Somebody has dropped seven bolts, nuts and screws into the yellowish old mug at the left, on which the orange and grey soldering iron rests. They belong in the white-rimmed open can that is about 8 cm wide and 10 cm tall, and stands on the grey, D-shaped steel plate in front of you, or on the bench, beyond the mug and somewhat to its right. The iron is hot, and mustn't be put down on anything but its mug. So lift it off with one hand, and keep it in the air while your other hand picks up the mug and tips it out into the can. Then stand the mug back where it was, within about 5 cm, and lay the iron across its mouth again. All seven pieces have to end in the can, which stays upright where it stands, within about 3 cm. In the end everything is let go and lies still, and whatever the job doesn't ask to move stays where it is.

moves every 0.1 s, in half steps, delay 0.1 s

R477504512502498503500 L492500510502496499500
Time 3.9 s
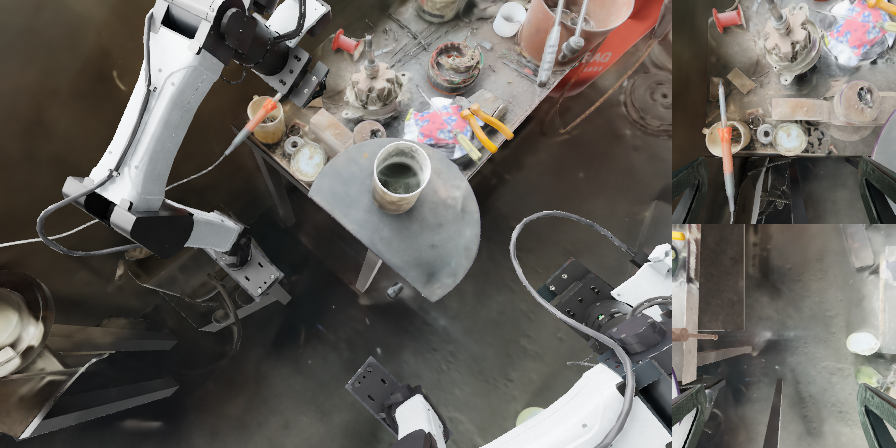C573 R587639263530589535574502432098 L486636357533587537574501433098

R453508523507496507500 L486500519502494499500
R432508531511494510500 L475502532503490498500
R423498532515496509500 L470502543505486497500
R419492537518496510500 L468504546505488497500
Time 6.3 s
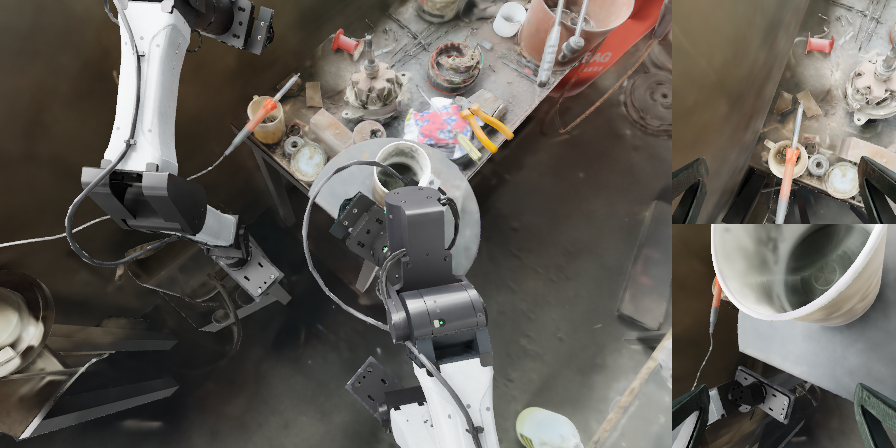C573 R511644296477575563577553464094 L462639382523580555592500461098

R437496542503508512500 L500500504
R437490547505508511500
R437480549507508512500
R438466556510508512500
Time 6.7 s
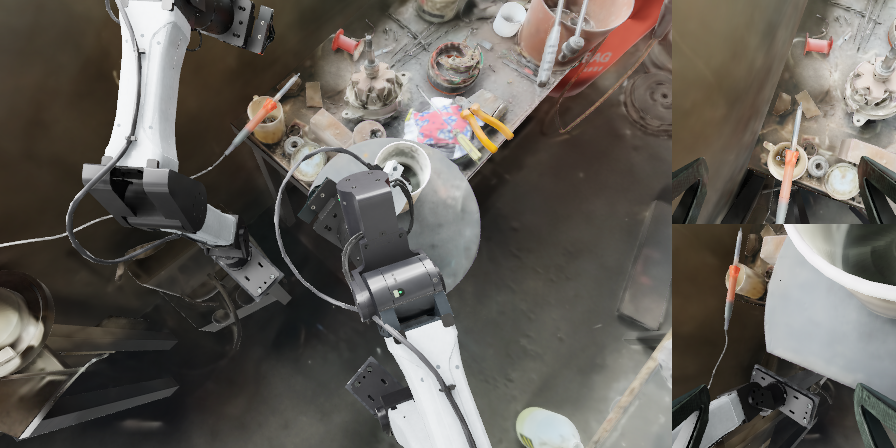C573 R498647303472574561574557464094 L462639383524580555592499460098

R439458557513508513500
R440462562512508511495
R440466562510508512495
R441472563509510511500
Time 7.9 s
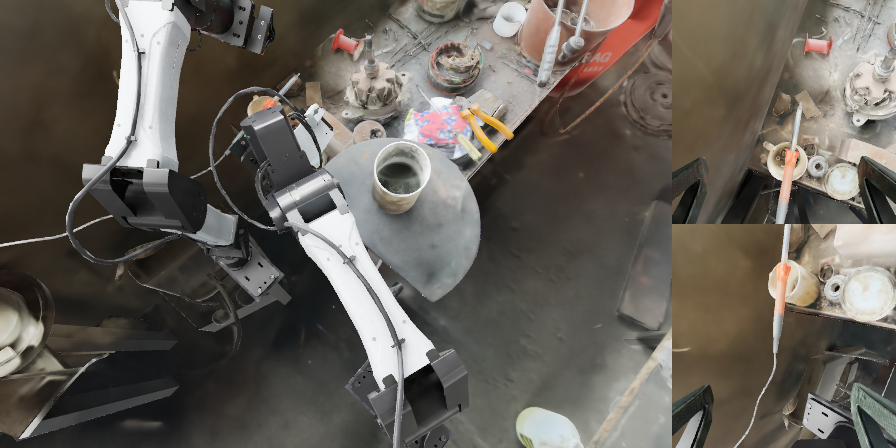C573 R471654331468570564566565462090 L462639383524580555592499460098

R461522562503508508500
R463526561503508508500
R465528560503508508500
R468532558503506508495
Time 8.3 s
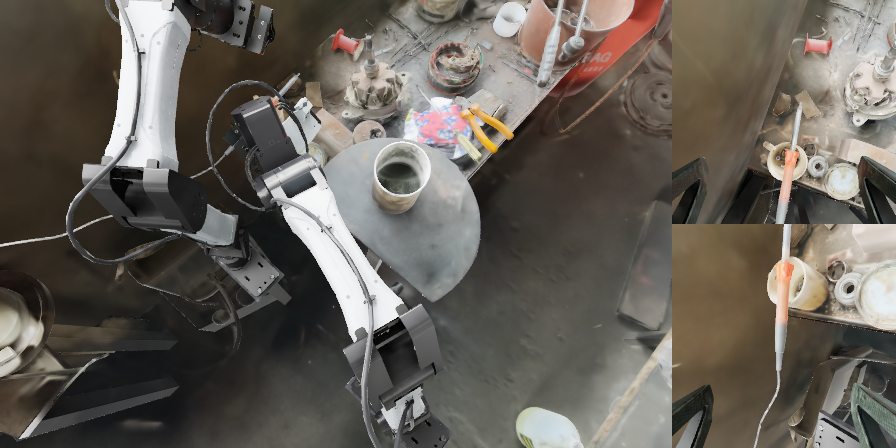C573 R465665340468571563563565458090 L462639383524580555592499460098

R470534557503506508495
R472532553503506508500
R476526548503506508500
R480516543505504508500
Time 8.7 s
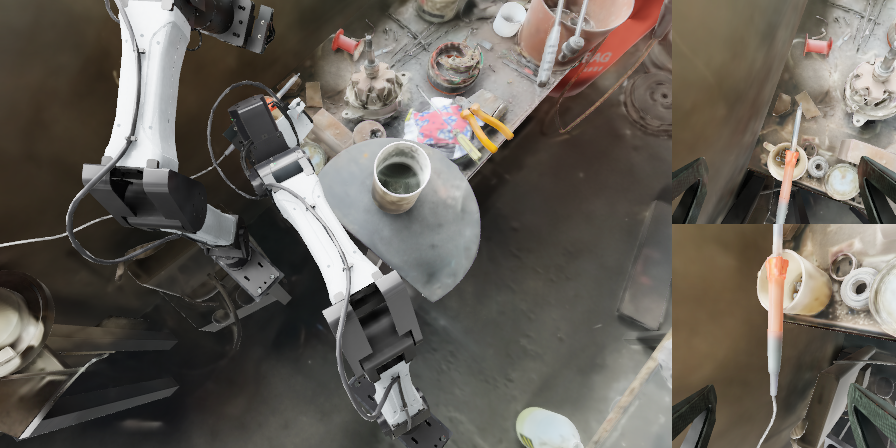C573 R462674347469572562562565456086 L462639383524580555592499460098

R485496533507504507500
R487492527505502508500
R485490528505502508500
R485494528505502508500
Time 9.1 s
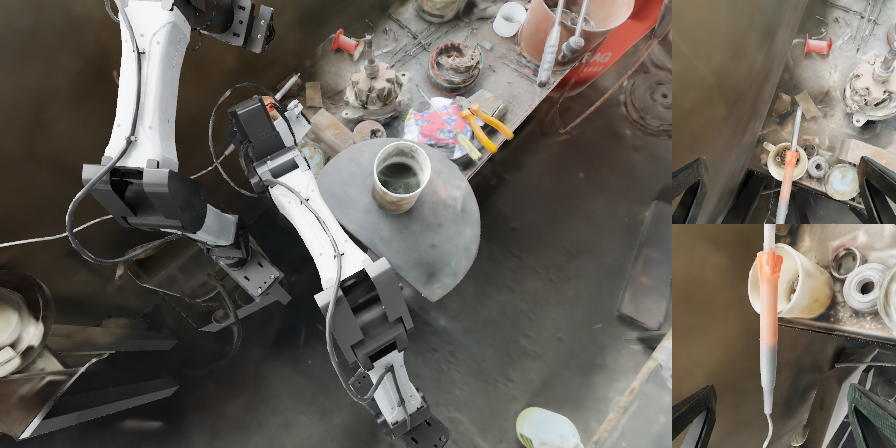C573 R460679350469572562561565455086 L462639383524580555592499460098

R485498526504502507500
R487496525504502507500
R485490526505502508500
R485488526505502508500
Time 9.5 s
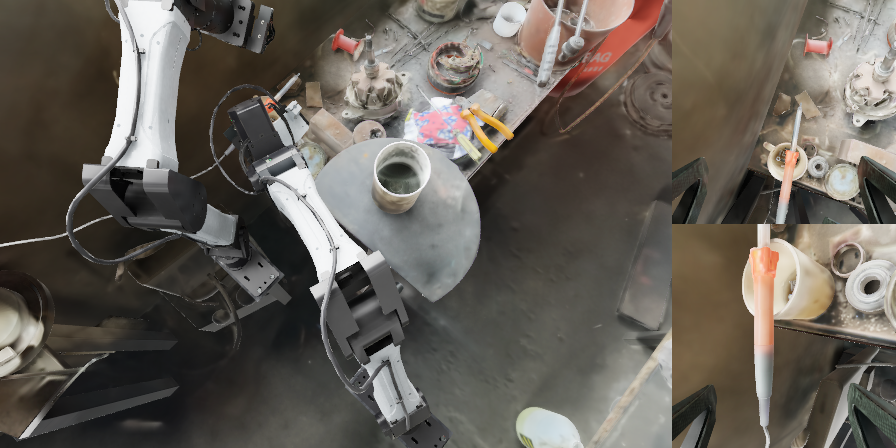C573 R459682351469573561561565454086 L462639383524580555592499460098

R487490525505502508500
R488486522507502507500
R491482520506502506500
R492480517506502506500
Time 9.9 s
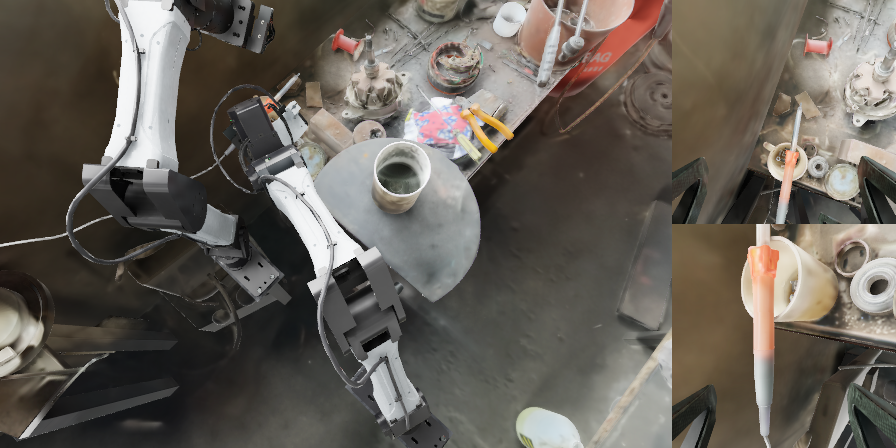C573 R458683352468572562560566454086 L462639383524580555592499460098

R494480516506502506500
R494482516506502506500
R494482516506502506500
R494484513
R496490509
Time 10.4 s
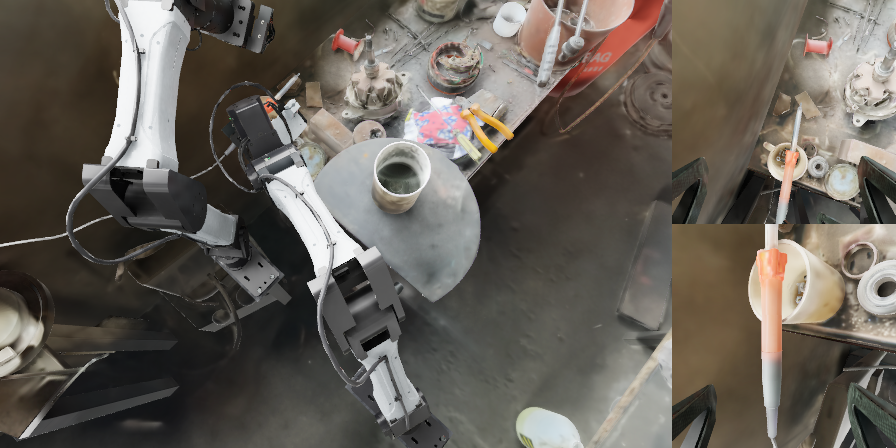C573 R457682353468570563559567455086 L462639383524580555592499460098

R499494506
hold
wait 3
R494510509500500500491
R485520517498500501491
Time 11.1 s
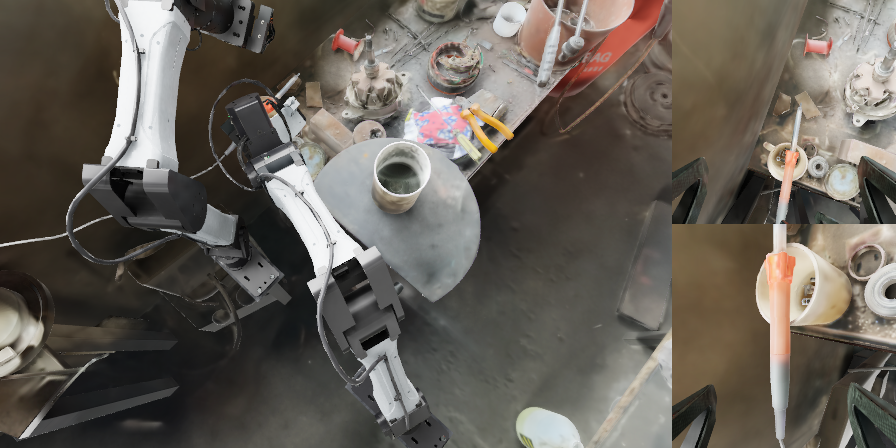C573 R457681354467569564558568456083 L462639383524580555592499460098

R479534523497500499489
R478538521497500499493
R480534517
R486520509
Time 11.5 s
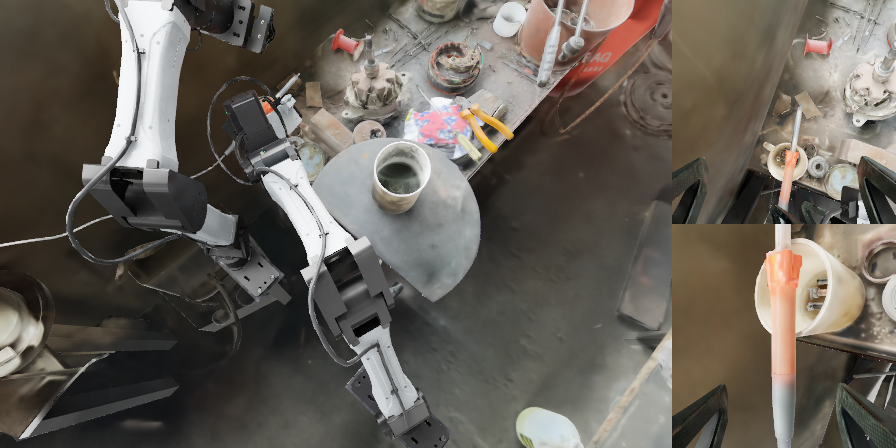C573 R454686359467569564557569455071 L462639383524580555592499460098

R490512506500498500492
R490508506500498500492
R488512507
R487516506
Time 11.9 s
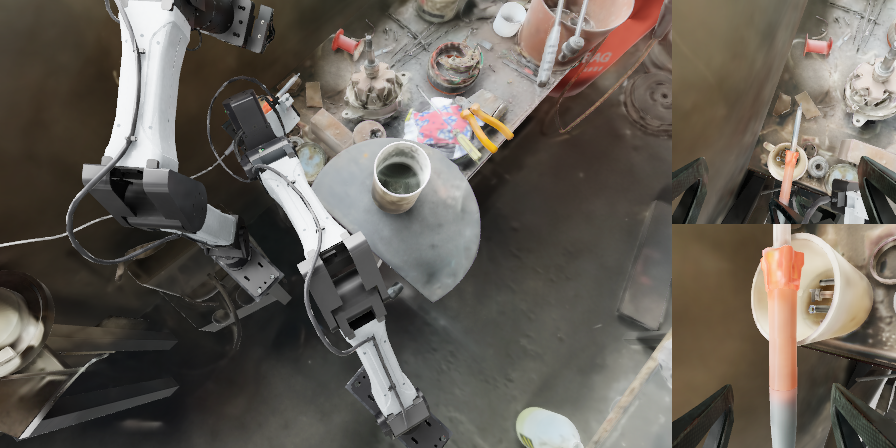C573 R453688362467569564557569455064 L462639383524580555592499460098

R489518505
R489516505
R488514503
R492512498
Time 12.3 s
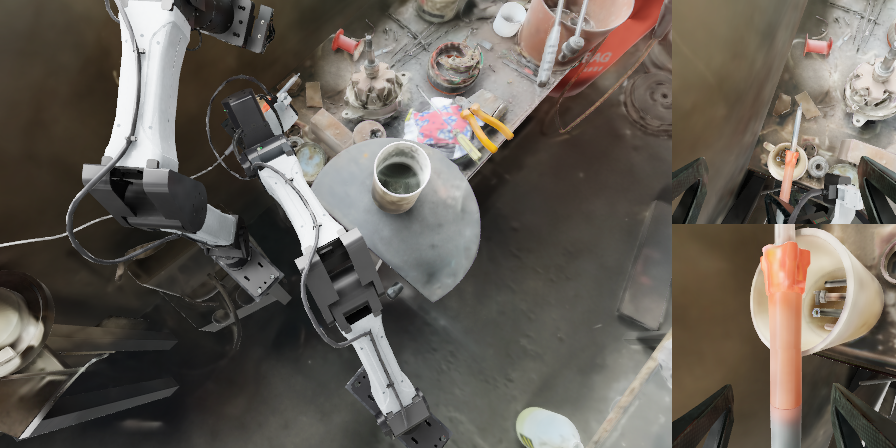C573 R452690363467569565557569456064 L462639383524580555592499460098

R494510494
R495506492
R495506492
R495506492
R495506492
R496506493
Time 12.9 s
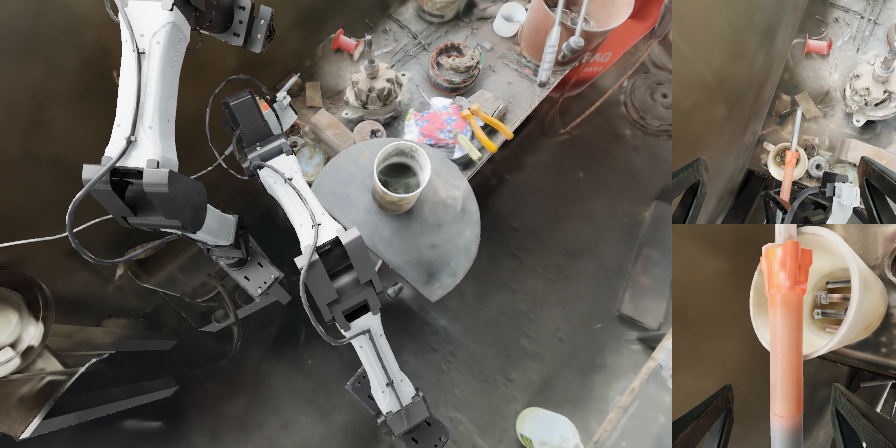C573 R452691364467569564557569455064 L462639383524580555592499460098

R498504497
hold
hold
hold
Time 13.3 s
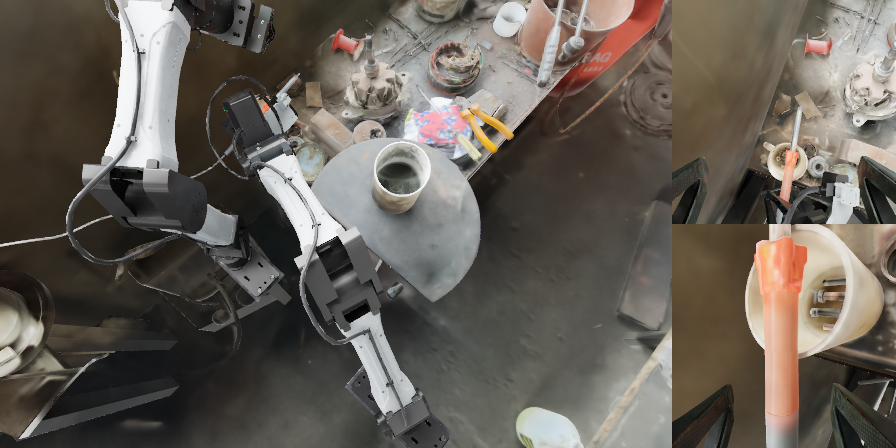C573 R452691363467570564557568455064 L462639383524580555592499460098

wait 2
R500500500500500500492
R500500500500500500492
R500500500500500500484
R500500500500500500484
R500500500500500500484
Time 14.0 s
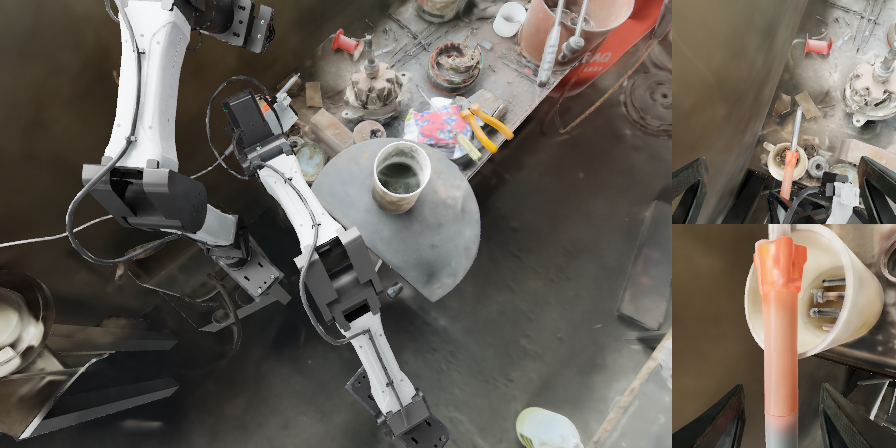C573 R452691363467570564557568455043 L462639383524580555592499460098

R500500500500500500484
R500500500500500500484
R500500500500500500484
R500500500500500500485
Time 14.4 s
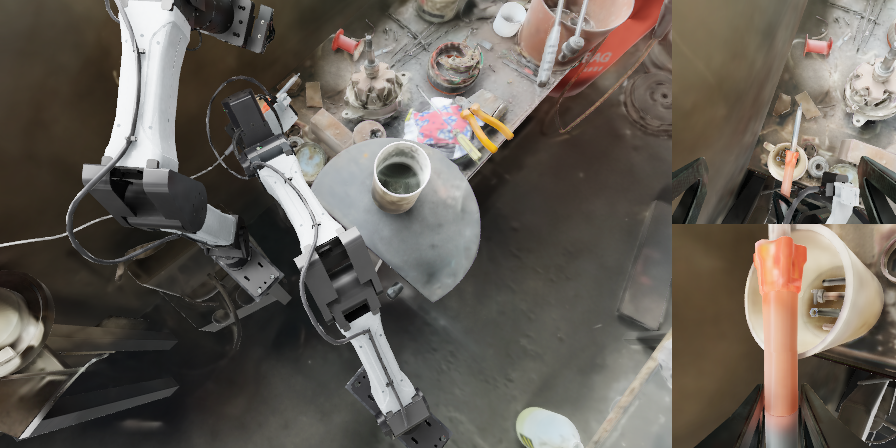C573 R452691363467570564557568455021 L462639383524580555592499460098

R500500500500500500488
R500500500500500500492
R500500500500500500493
R498474504506500501493
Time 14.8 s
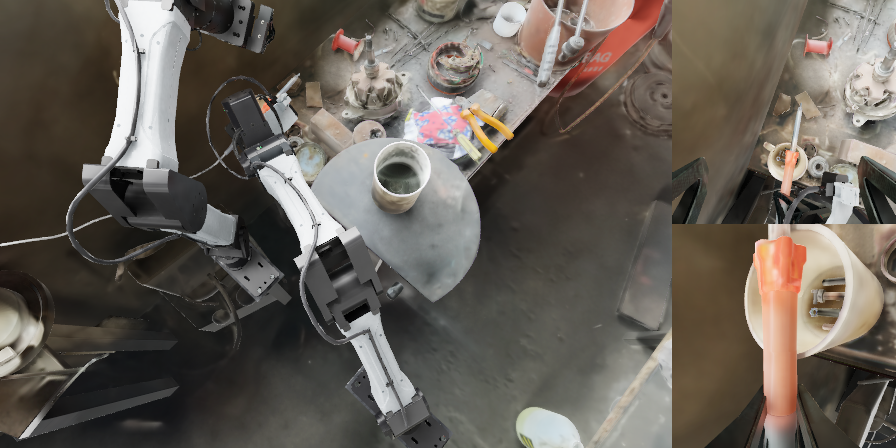C573 R452691363467570564557568455018 L462639383524580555592499460098

R497448507510500505490
R498424497513500506490
R500404486514500508490
R508396460512498504490
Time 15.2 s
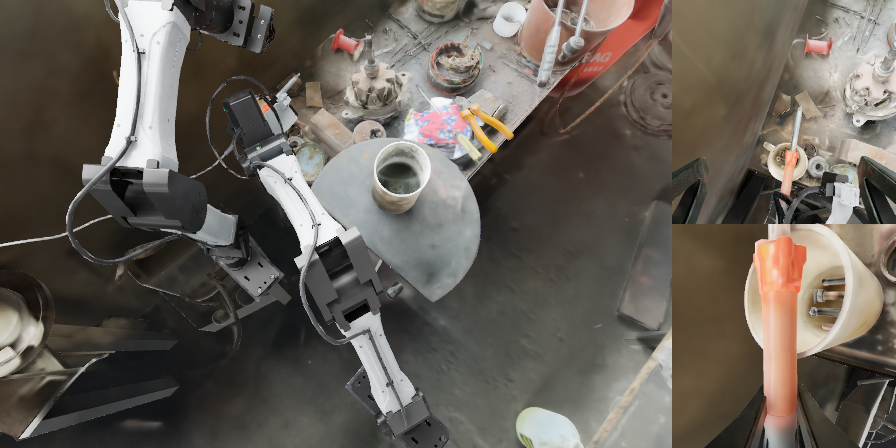C573 R452691363467570564557568455018 L462639383524580555592499460098

R516390435508498502490
R519386424507494500490
R522392422505492497490
R530398427506490494490
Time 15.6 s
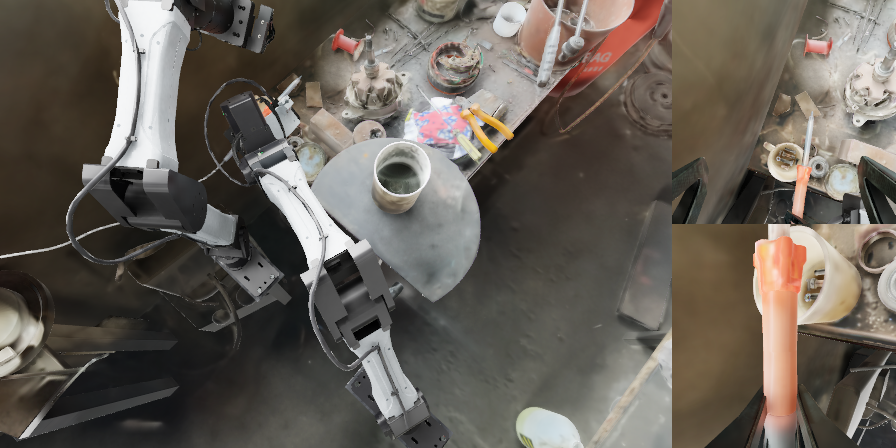C573 R454683355467571562559567454018 L462639383524580555592499460098

R533402432507488493490
R535400435509484492490
R537400439511482491490
R540400439514480491490
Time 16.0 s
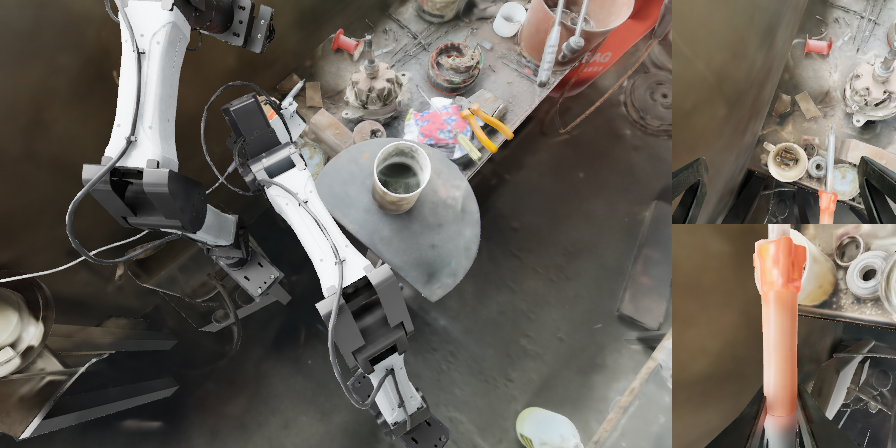C573 R459674345467574558564563456018 L462639383524580555592499460098

R541404438514480491490
R544412432513478487490 L498526494503500498500
R549418431513476487490 L496550486508500495500
R546428426512474485490 L495580470506502494500
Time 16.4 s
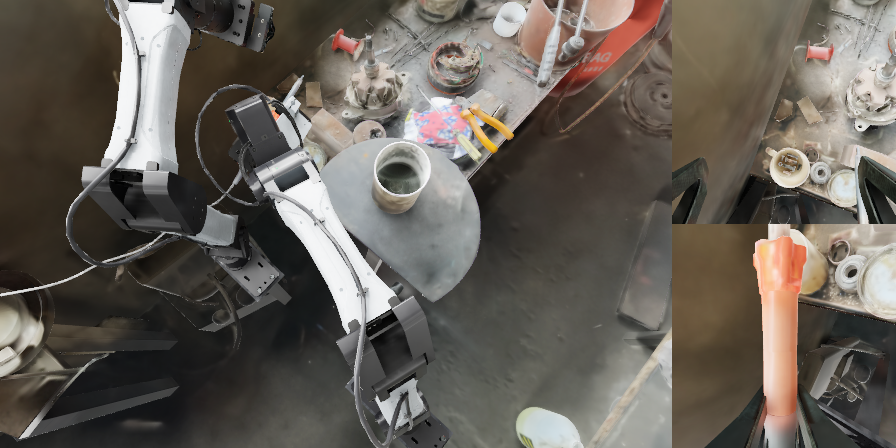C573 R464662334465576555573559465018 L461640384524576560592502461098

R544438420512472485490 L499594465503504493500
R536452415511470484490 L504600465502506492500
R533462410511468484490 L507602462504506491500
R525472409511466484490 L506600461504506491500
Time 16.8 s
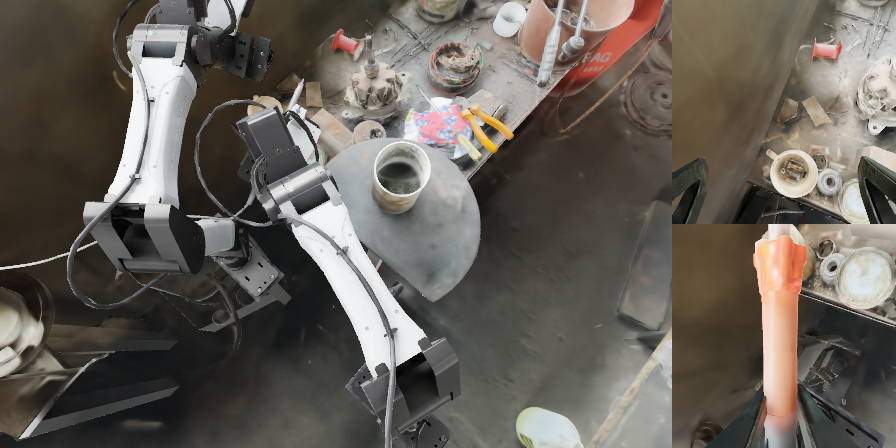C573 R469658324465578552580554474018 L459651381525571566593502462098

R520480405511466484490 L508600460504506491500
R512486403510466482490 L508600460504506491500
R504492398508466483490 L508602460504506491500
R505496400508466483490 L508602460502506489500
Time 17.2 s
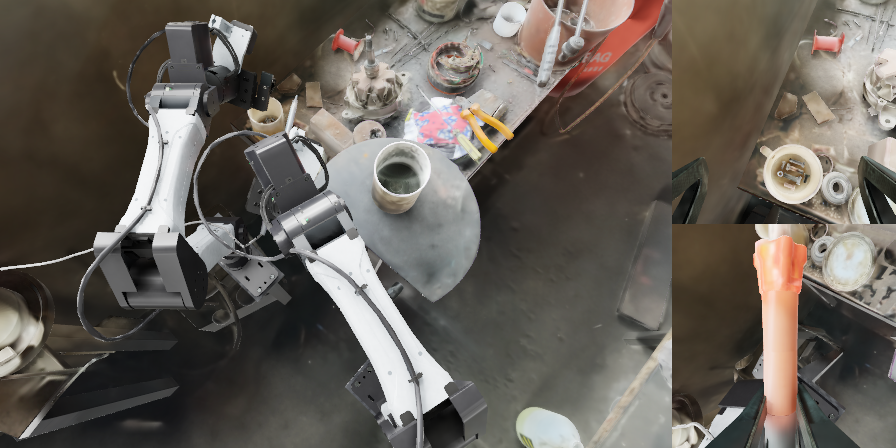C573 R472657309464581547588546489018 L459666376527563572593503462098

R512502403508468483490 L508604460502506489500
R516504405509468485490 L511604465504506488500
R518508408509470485490 L513604468507506489500
R524512411508472483490 L513580473499506491500
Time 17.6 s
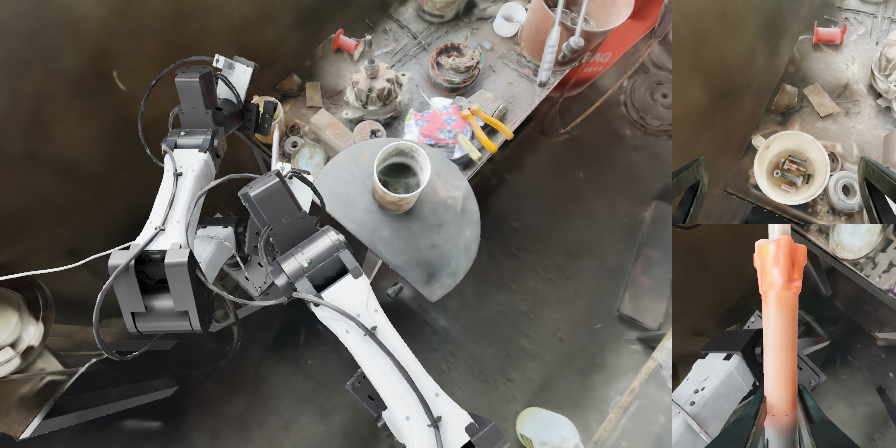C573 R473659296463583541592540502018 L458677373529555578593504462098

R529516415508472483490 L513556475490506492500
R537520420510474482490 L511530484491504494500
R541524422509474480490 L510524486493504493500
R532514446508482486490 L509524487491504494500
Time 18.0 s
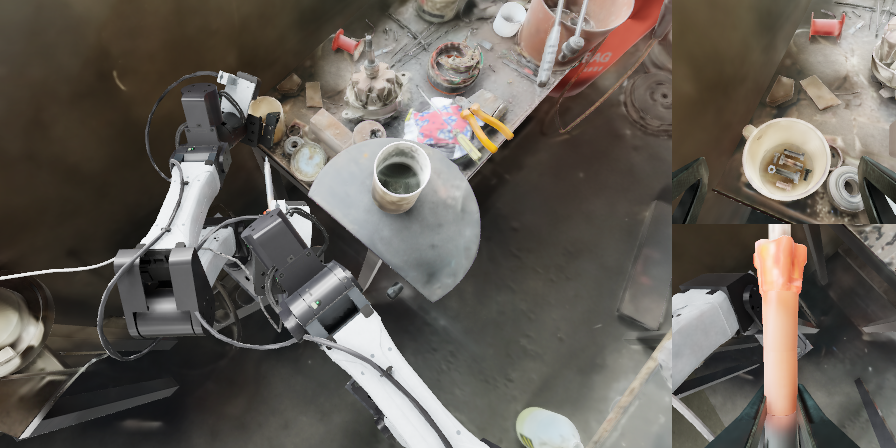C573 R476662282464586535593532516018 L459682372531554578592503461098

R532514456509484487490 L510526486491504494500
R531518459510486489490 L507522489492502495500
R533520455507486489490 L505518492495502496500
R531516459508488490490 L504510495
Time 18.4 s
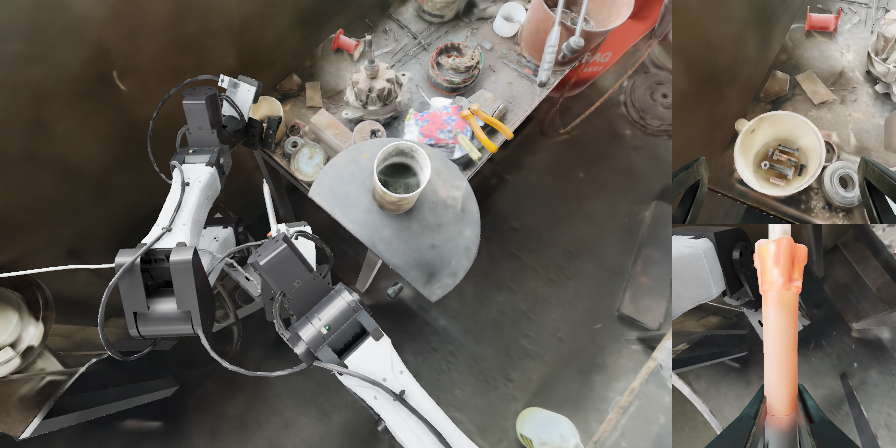C573 R479665274466588532593527524018 L460684370533555577592500460098

R527514468508490490490 L502504499
R527514471506490491490
R524512475506492491490
R520510480506494494490
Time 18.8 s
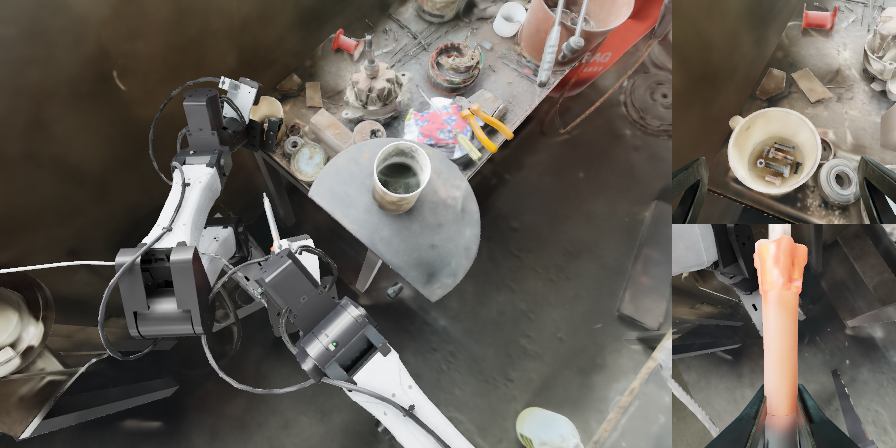C573 R481667270467589531593524529018 L460685370534555576592499460098

R520510483507494496490
R522510482507494496490
R522510479506494494490
R520510480506494494490
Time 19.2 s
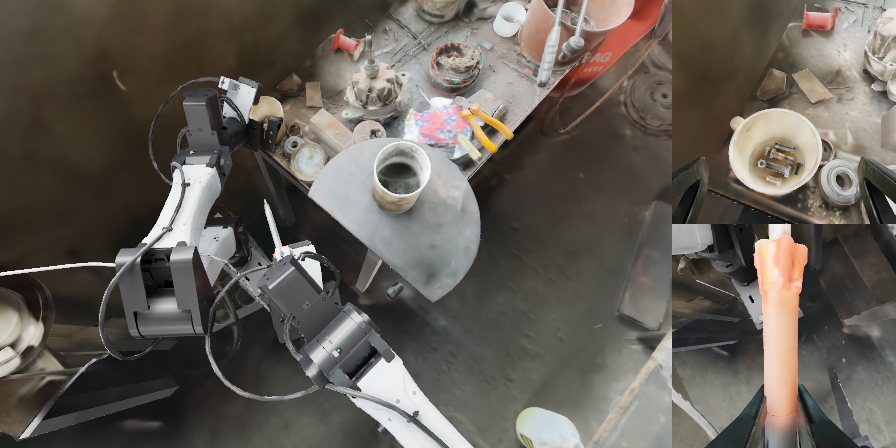C573 R483668267468590530592522532018 L460685370534555576592499460098

R516510485506496494490
R517508489507498496490
R516506492507498496490
R515504493507498496490
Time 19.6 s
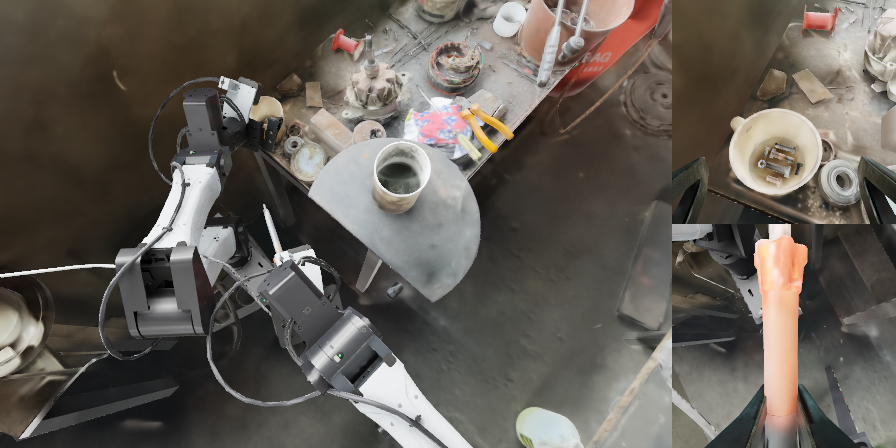C573 R483669266468590529592522533018 L460685370534555576592499460098

R515504493505500497490
R515504493506500498490
R511504495
R506502498
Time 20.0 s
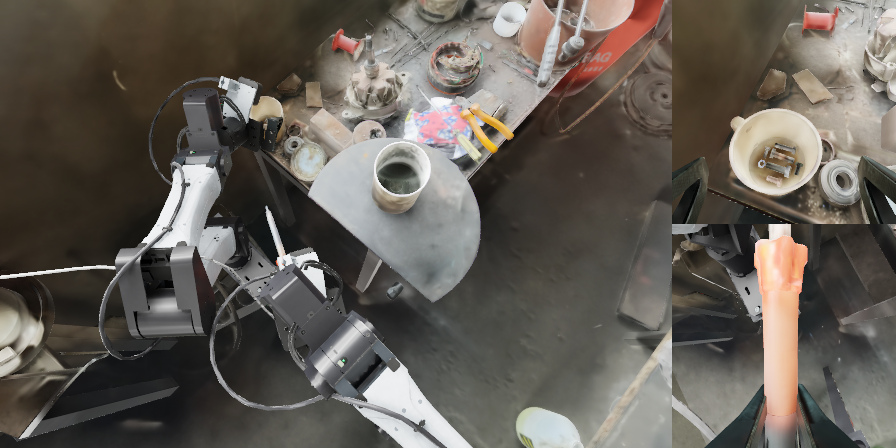C573 R484669265469590530592520534018 L460685370534555576592499460098

hold
hold
hold
hold
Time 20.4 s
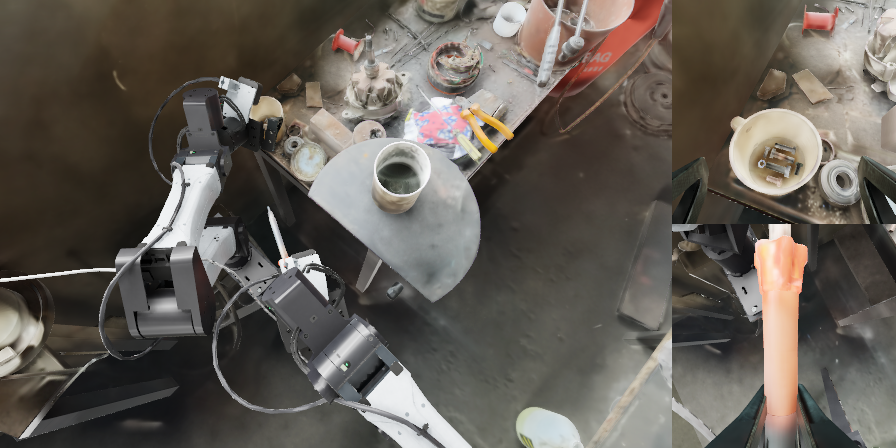C573 R485669265469590531592519534018 L460685370534555576592499460098

hold
L500514504504500500500
L499528510508500497500
L498548508507500496500
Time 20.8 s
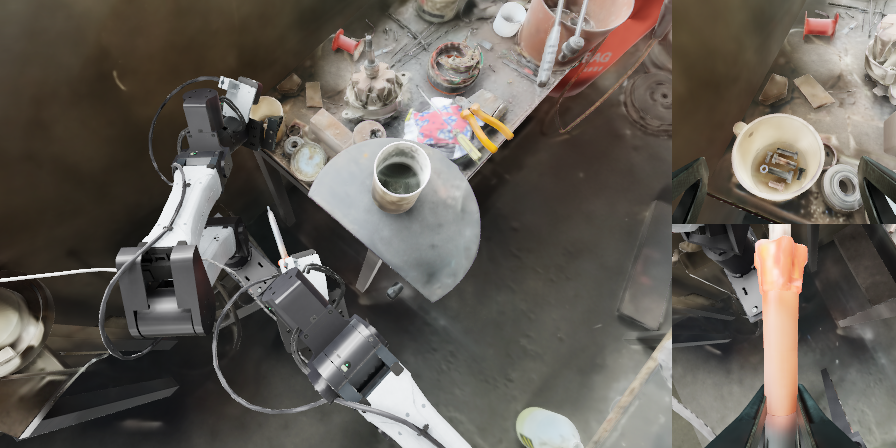C573 R485669265469590532592520534018 L460685372534550580592502460098

L498560504505500492500
L503556505504502491500
L509552506502502492500
L513546509499502491500
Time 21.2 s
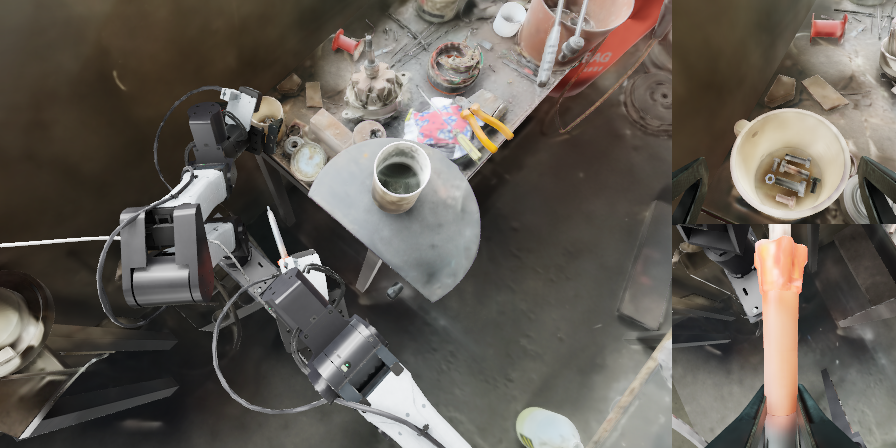C573 R485669266469590532592520534018 L459693374534544583592503461098

L514542508497502492500
L513534506496502493500
L514530503497502495500
L514524503
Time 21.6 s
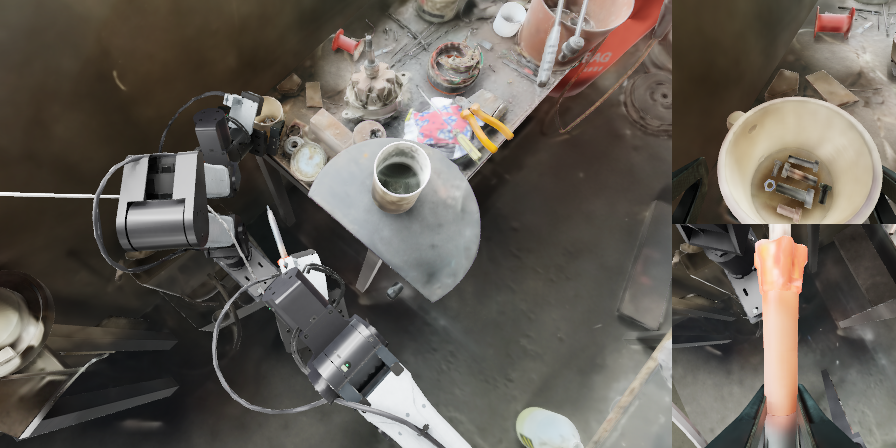C573 R485669266469590532592520534018 L459698377534542584592502462098

L515524502495502496500
L514522503495502496500
L513522506
L511522507
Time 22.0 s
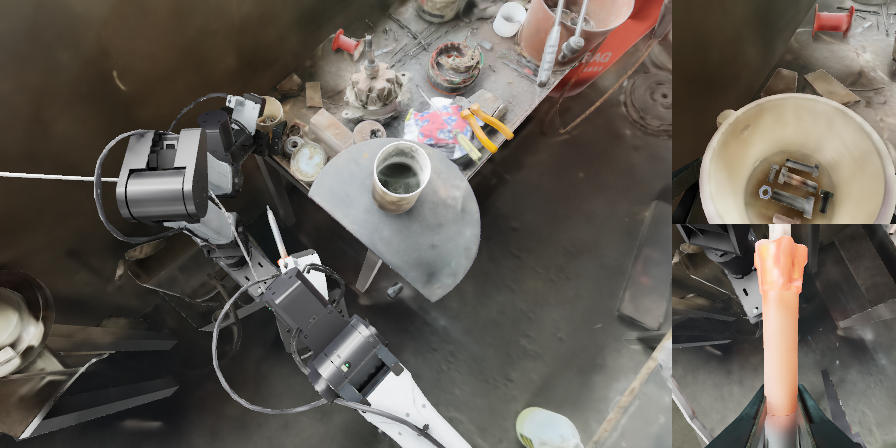C573 R485669266469590532592520534018 L460701378536541584592501461098

L509518504
L508508505
L508502505
L508502505
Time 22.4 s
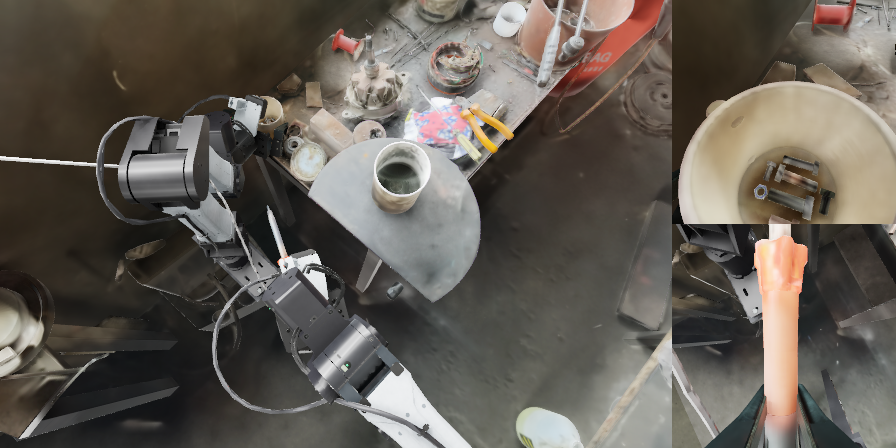C573 R485669266469590532592520534018 L460703378536542583592499460098

L508502505
L505502504
L503500505
L502498506
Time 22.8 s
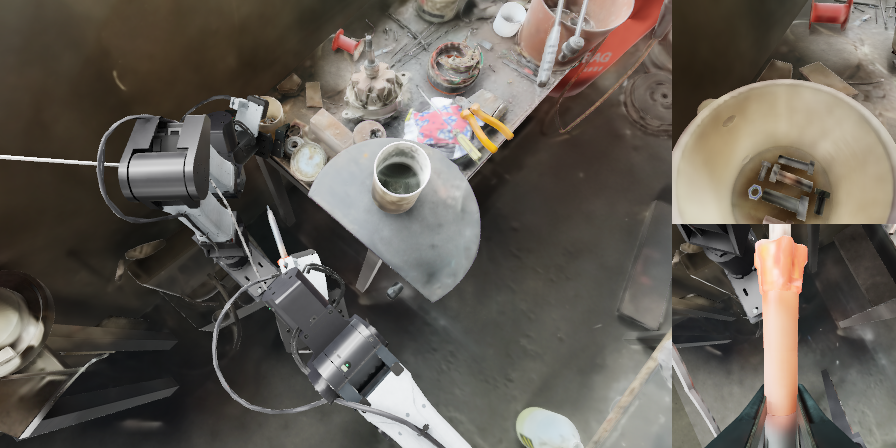C573 R485669266469590532592520534018 L461703378537542583592499460098

L502498506
L499496506
L499496506
L500496504
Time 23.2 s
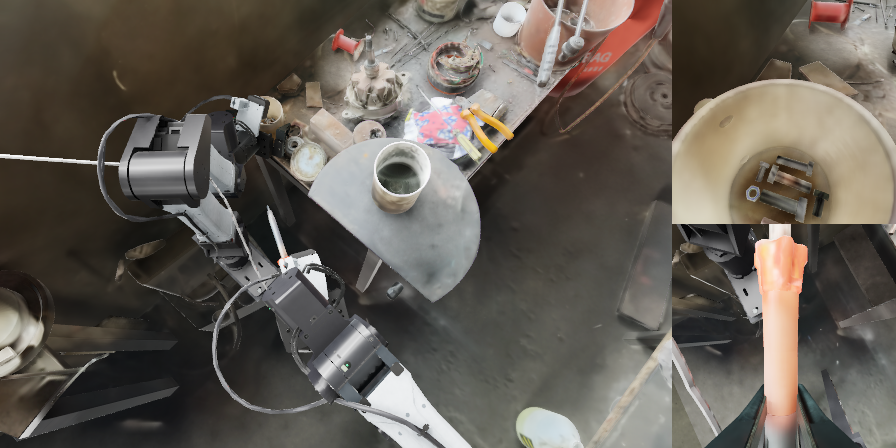C573 R485669266469590532592520534018 L462703378537543583592499460098

hold
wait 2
L500498500501500502492
L500500500501500502492
L500500500500500500484
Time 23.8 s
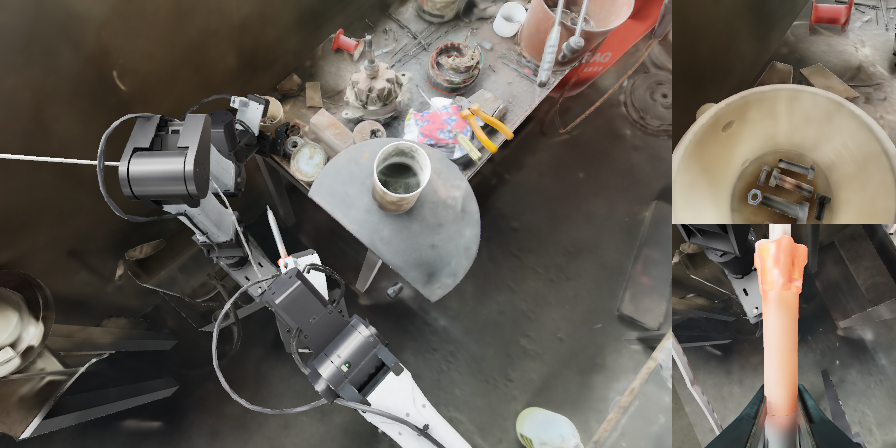C573 R485669266469590532592520534018 L462703378537542583592499460091

L500500500500500500484
L500500500500500500484
L499500498500500500484
L499500498500500500492
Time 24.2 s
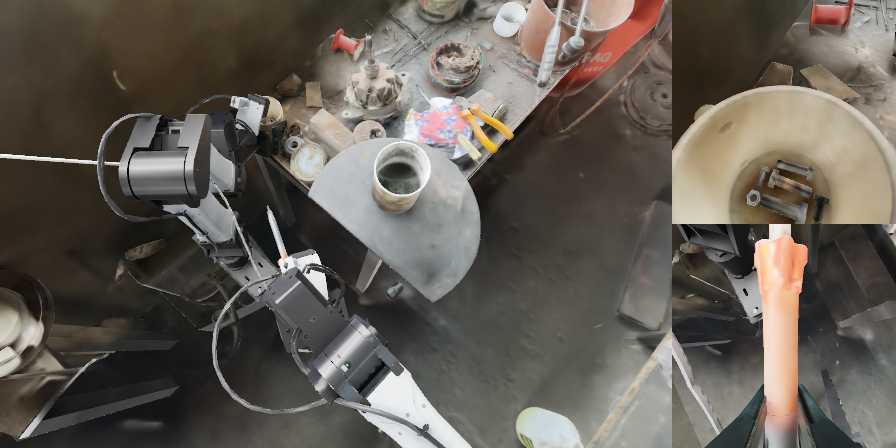C573 R485669266469590532592520534018 L462703378537542583592499460079

L499500498500500500492
L499478498500500500492
L499456498
L502428499
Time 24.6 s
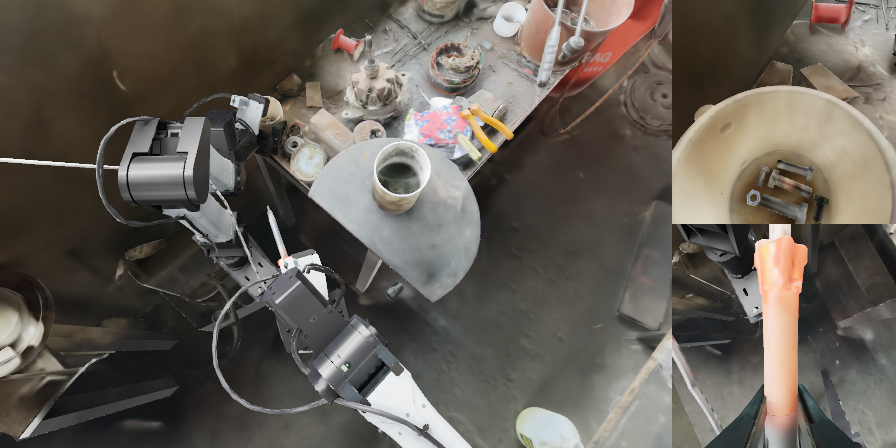C573 R485669265469590532592520534018 L461703377536546581592497461079

L505402508513504501490
L514378515523508502490
L520368513525512503490
L527374502525514506490
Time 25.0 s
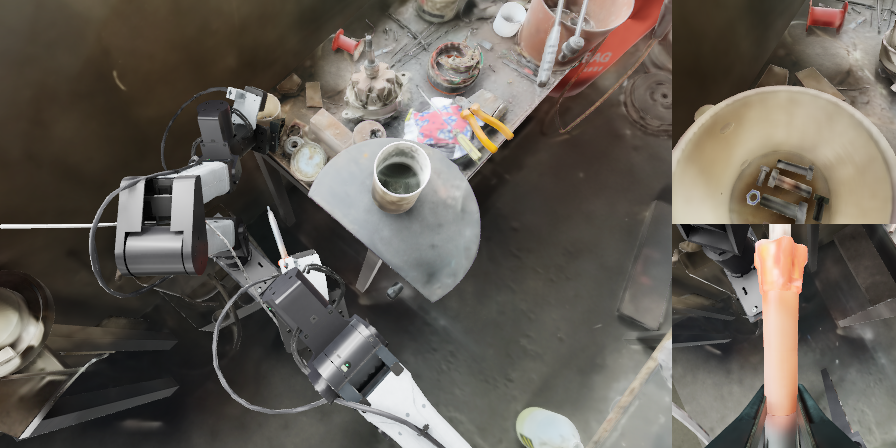C573 R485670265469590532592519534018 L462692375537548580592497460079

L532376494525518506490
L536378489524520508490
L538380485524520508490
L543382478526522507490
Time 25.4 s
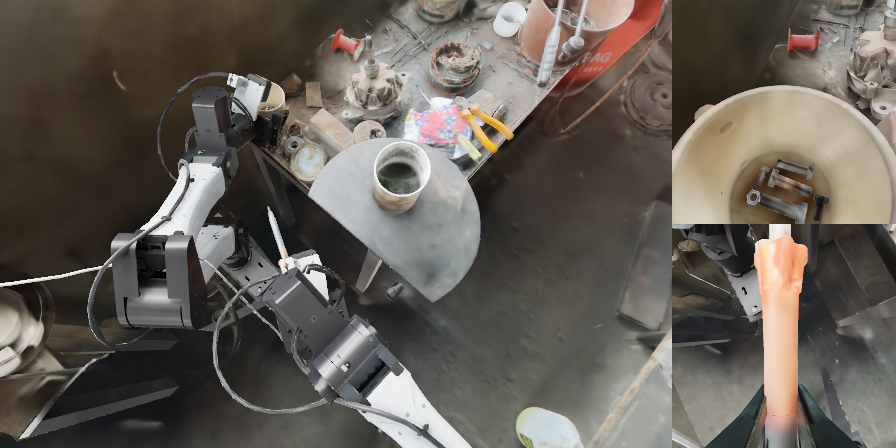C573 R485670265469590532592519534018 L466681372541547578589500454079

L542384473526522507490
L542390469524522508490
L544392468524522508490
L543394463523522507490
